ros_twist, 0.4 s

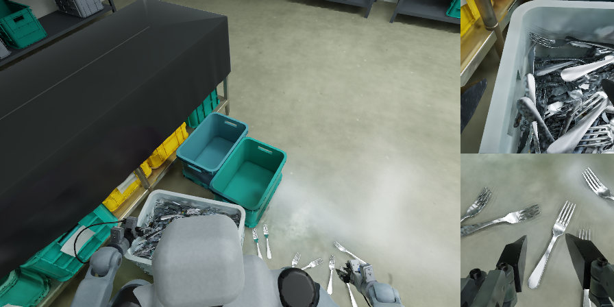R 135 -576 176, 52 7 -85, 7 -100 -4, 39. L 413 337 361, 77 -20 -61, -26 -97 -1, 101. Camera -107 -56 1471, 62 -4 -79, -10 -99 -3

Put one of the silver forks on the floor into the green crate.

right_twist: {linear: {x: -0.105, y: -0.072, z: -0.060}, angular: {x: -0.03, y: 0.10, z: -0.09}}
right_gripper: {position: 0.038}
left_twist: {linear: {x: 0.000, y: 0.000, z: 0.000}, angular: {x: 0.00, y: 0.00, z: 0.00}}
left_gripper: {position: 0.101}
